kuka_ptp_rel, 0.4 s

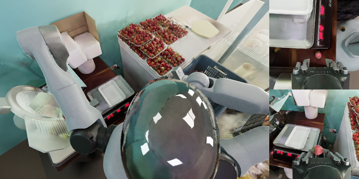R joints -130 -39 96 129 109 -31 10, 395 30 375, 33 66 -68, 88 -47 -2, 29. L joints 109 58 8 -139 -96 -9 -7, 151 363 122, 5 -5 -100, -61 -79 1, 50. Camera -56 36 1045, 49 11 -87, 22 -98 0

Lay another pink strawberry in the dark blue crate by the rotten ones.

R: PTP_REL {A1 12.48, A2 10.59, A3 -9.09, A4 -1.55, A5 3.21, A6 -8.64, A7 -2.09}
R: GRIP(27.6)
L: PTP_REL {A1 5.24, A2 -3.50, A3 -2.44, A4 0.54, A5 1.61, A6 -0.55, A7 -6.32}
L: GRIP(51.1)
